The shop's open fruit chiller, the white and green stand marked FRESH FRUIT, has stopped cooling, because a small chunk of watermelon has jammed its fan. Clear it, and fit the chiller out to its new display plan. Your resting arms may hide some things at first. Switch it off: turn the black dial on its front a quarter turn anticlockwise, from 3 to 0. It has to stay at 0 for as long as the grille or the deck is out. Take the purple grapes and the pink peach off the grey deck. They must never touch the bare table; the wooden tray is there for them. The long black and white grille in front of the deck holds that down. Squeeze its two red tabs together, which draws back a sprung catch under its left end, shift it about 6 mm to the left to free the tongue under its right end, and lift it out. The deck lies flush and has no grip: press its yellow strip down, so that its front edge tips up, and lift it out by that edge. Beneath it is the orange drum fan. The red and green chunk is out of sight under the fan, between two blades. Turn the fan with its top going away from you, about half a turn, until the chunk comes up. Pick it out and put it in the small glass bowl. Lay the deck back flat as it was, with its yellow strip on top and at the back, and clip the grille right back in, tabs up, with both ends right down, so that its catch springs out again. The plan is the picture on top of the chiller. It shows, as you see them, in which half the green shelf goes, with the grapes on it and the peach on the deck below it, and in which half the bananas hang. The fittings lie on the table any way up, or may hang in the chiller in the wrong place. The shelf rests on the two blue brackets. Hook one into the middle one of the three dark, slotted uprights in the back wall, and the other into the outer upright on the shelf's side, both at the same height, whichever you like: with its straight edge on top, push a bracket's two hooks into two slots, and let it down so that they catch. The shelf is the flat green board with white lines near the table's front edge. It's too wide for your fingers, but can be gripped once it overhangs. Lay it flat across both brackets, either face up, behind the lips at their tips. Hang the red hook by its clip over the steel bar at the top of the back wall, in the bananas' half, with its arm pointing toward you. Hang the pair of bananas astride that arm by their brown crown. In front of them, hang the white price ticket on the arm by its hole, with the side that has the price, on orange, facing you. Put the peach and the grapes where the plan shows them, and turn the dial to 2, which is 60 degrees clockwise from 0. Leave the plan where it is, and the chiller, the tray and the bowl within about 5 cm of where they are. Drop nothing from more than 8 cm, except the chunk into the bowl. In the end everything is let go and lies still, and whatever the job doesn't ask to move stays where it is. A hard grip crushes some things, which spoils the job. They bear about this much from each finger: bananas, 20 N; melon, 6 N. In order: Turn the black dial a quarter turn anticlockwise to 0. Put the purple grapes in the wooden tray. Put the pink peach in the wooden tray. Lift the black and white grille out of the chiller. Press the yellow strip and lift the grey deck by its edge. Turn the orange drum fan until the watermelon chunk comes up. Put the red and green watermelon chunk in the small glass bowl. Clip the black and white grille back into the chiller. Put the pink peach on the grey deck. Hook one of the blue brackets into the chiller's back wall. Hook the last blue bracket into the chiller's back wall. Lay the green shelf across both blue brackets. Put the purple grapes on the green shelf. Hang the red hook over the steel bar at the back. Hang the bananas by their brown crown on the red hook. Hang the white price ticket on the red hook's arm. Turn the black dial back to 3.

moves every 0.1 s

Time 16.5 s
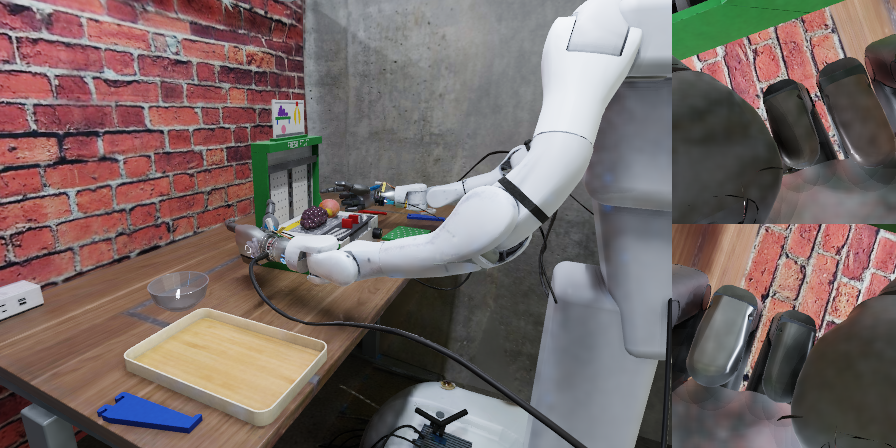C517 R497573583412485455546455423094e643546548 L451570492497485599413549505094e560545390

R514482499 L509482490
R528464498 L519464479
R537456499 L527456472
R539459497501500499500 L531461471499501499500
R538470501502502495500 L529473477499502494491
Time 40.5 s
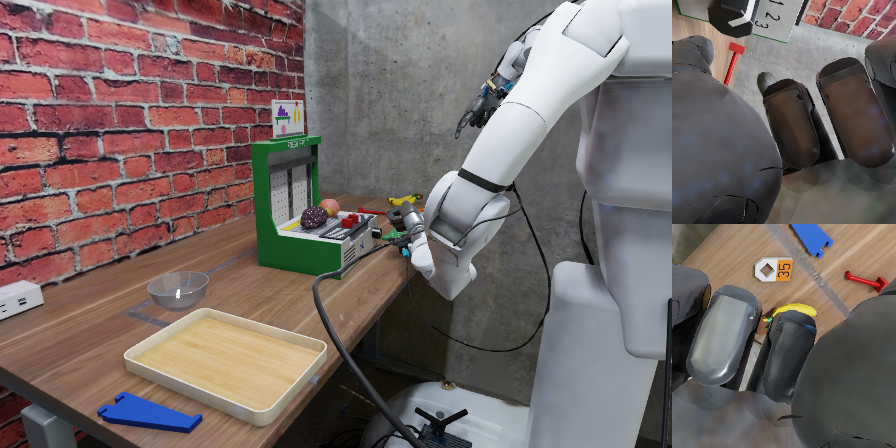C517 R615526613451582471484459410094e715469550 L540592529441541570512419558041e551541398

L502491493502489488508
L504487492503487485512
L502486492502486485509
L500484492503486486512
L499483492503486487509e523511491
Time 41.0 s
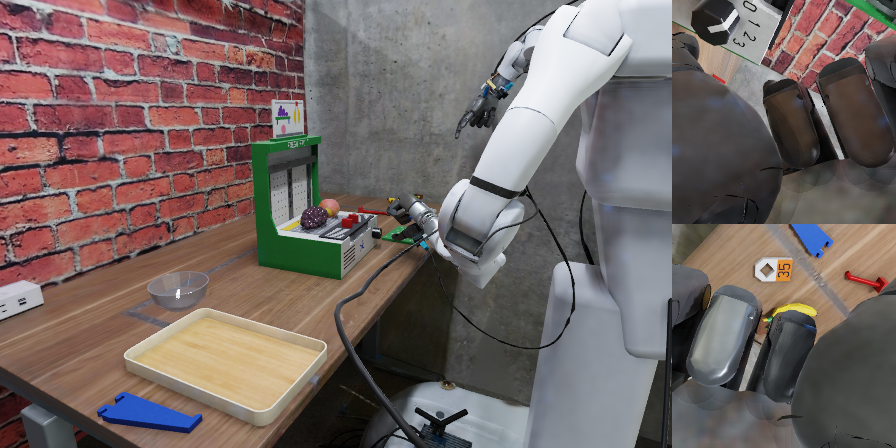C517 R615526613451582471484459410094e715469550 L540586524437553557480418554059e556544395

L497482493503485487511e526513491
L494483491503484486508
L493482492503484486512
L492480493504485486509
L491479494504485486511e530513500
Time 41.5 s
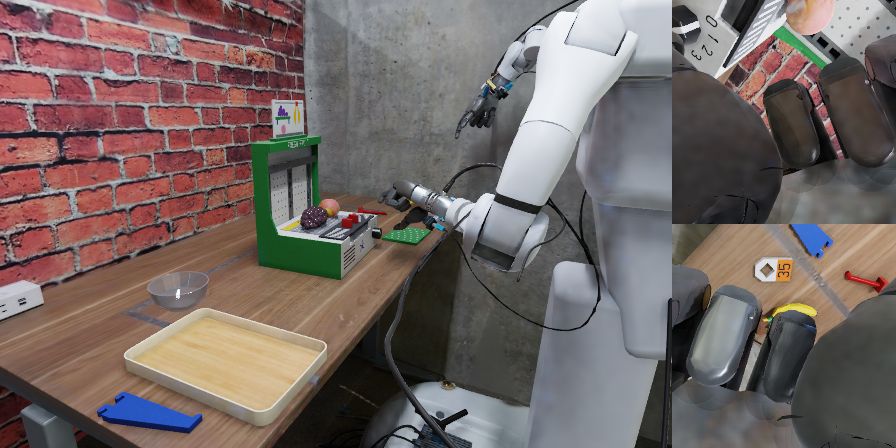C517 R615526613451582471484459410094e715469550 L536577520437565542449424541076e565549394

L489479493504486487508e536514500
L487482490504485485510
L485481490504485485507
L485479493504486485500
L484479493504487485500e527509513
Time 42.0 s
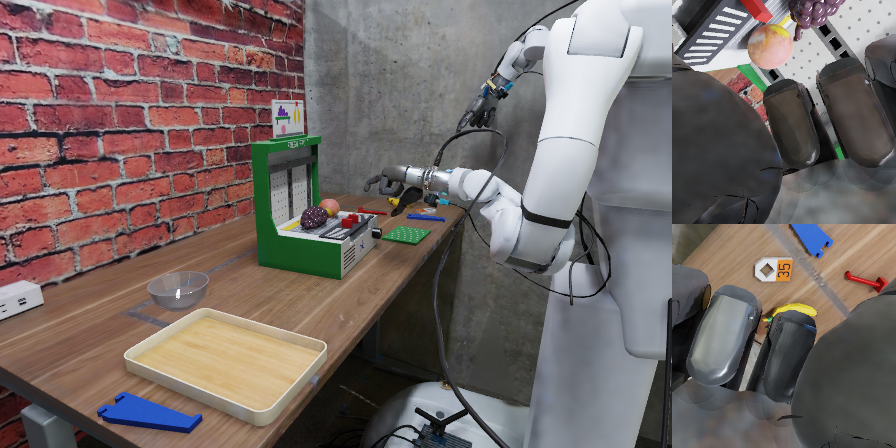C517 R615526613451582471484459410094e715469550 L530568516446578531424439522087e577554398

L483479493505488484500e526508513
L481482490505488483500
L480482490504490483500
L480481492504492482500
L478480493504493482500
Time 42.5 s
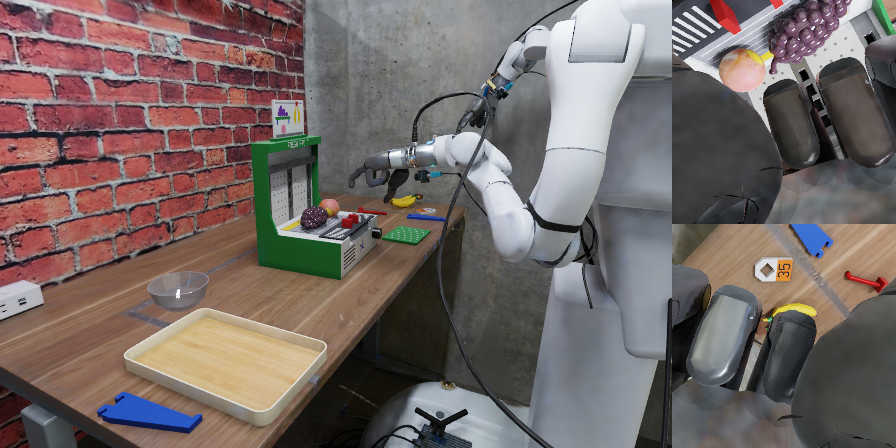C517 R615526613451582471484459410094e715469550 L524562512466590527407463507087e582556405

L477480493504494483500
L484485496503496491500e496499514
L490489499502498498500e502500507
L498498501
hold
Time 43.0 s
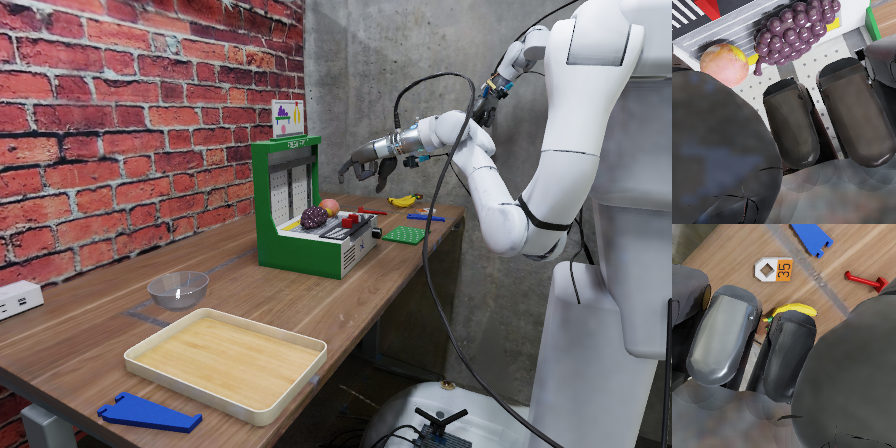C517 R615526613451582471484459410094e715469550 L518556510478593529403477500087e580555410

hold
hold
L486503501499502497500
L471505503499505494500
L459500500499504496500
L455497498499503497500
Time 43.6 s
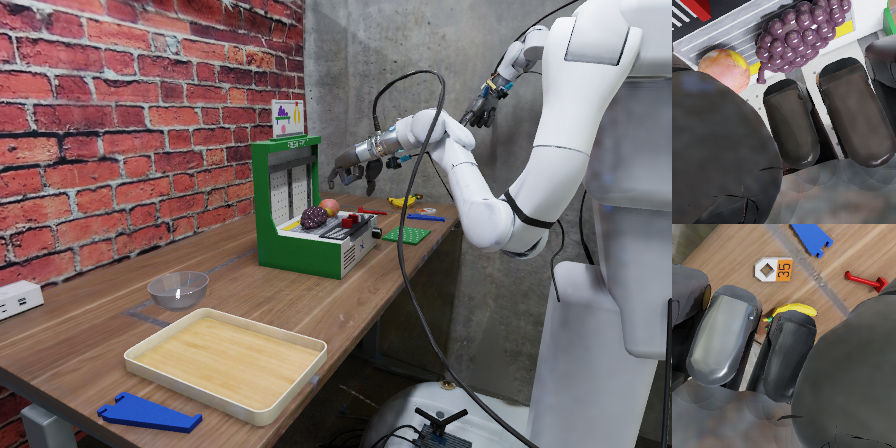C517 R615526613451582471484459410094e715469550 L510560512490595529401487508087e571553409

L457500499499503495500
L457499499499502496500
L458499499499503496500
L463500500499503496500
L465499498499502497500
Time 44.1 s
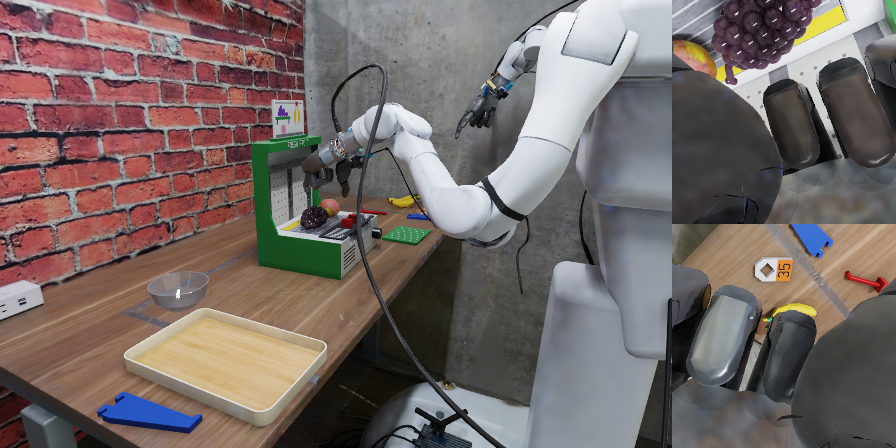C517 R615526613451582471484459410094e715469550 L494562514502596528401498516087e559548409

L472500499499502497500
L480499498
L488502499
L494507501
L496510501
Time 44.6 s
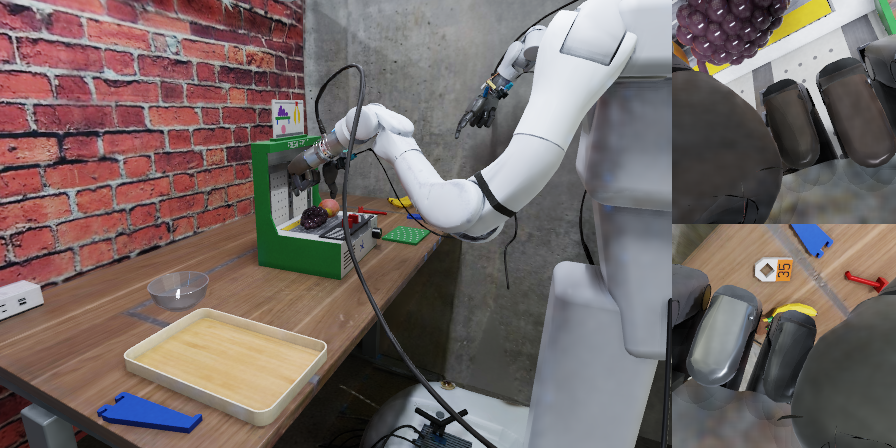C517 R615526613451582471484459410094e715469550 L487563514504596527401499517087e555546409

L497510501
L498509500500501499500
L498508500
L496508499
L497507499
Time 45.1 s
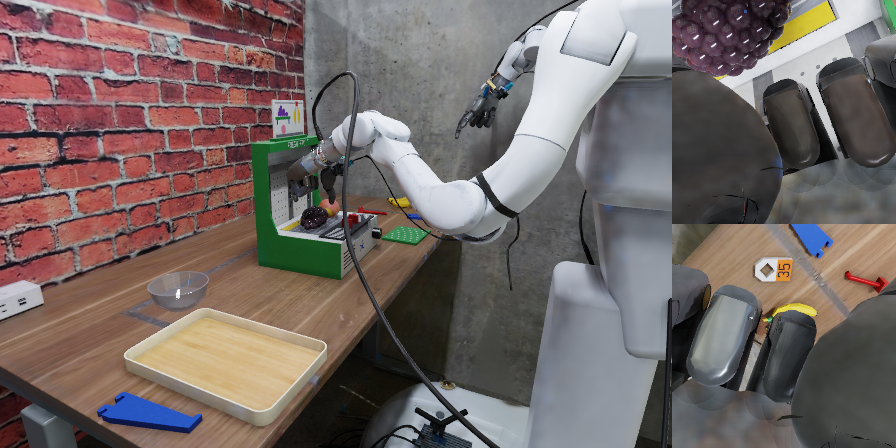C517 R615526613451582471484459410094e715469550 L486567514505596527402500518087e556546409

L498504499
hold
hold
hold
L500510501
L500521502
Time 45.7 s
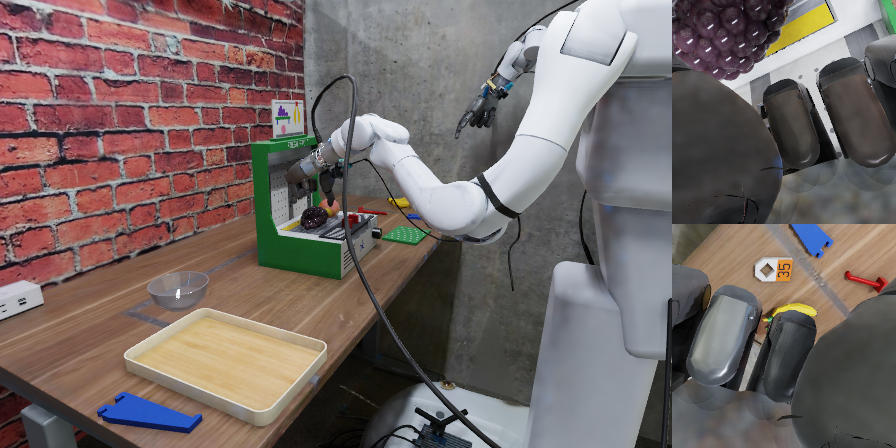C517 R615526613451582471484459410094e715469550 L485570514504596527402499517087e556546409

L502529502
L503530502
L503519501499500499460
L503508500499500499460
L501501501500500500460
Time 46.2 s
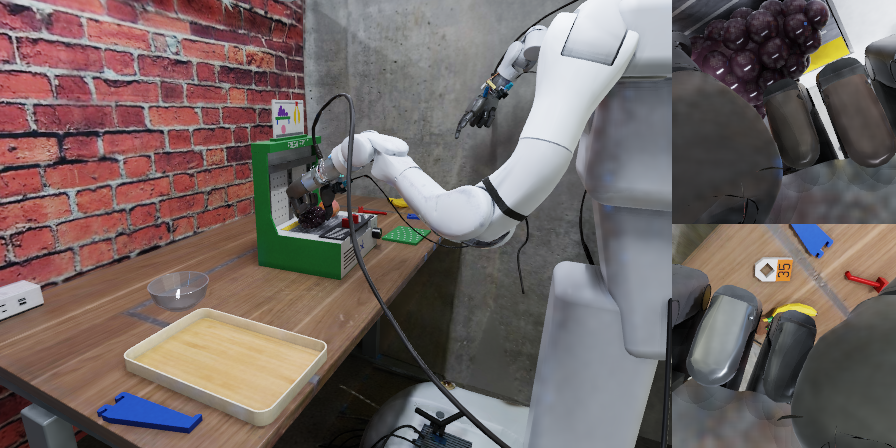C517 R615526613451582471484459410094e715469550 L485578515505596527402500517067e559548409

L500501500500500500460
L500501500500500500460
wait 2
L501489500
L501478500
L498468502
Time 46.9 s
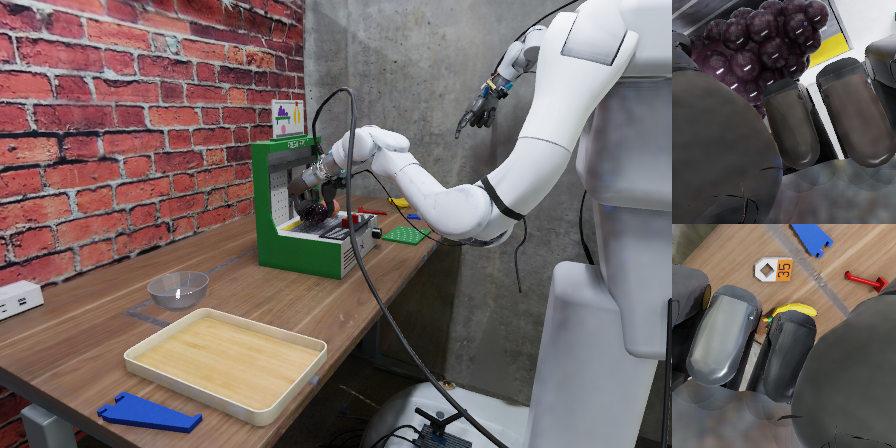C517 R615526613451582471484459410094e715469550 L487575515506596526402502518067e558547409

L496465502
L496477501
L496488501
L498496499
L498496499
L498496500
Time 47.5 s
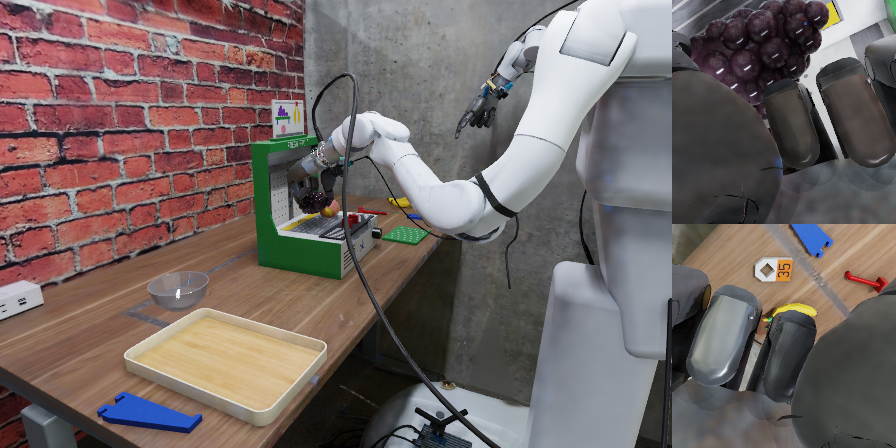C517 R615526613451582471484459410094e715469550 L486568515505596527402501518067e556546410

L498497500
L499498500
hold
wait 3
L497502485500499499490
L493505471
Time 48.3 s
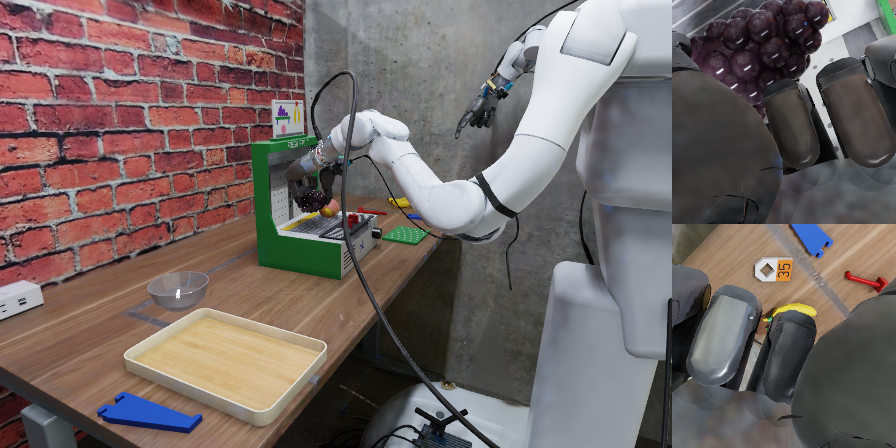C517 R615526613451582471484459410094e715469550 L485567512505596527401501517067e556546408

L491508462499498498490
L495507475
L495506476
L494507471500500499490
L489509462499498499490
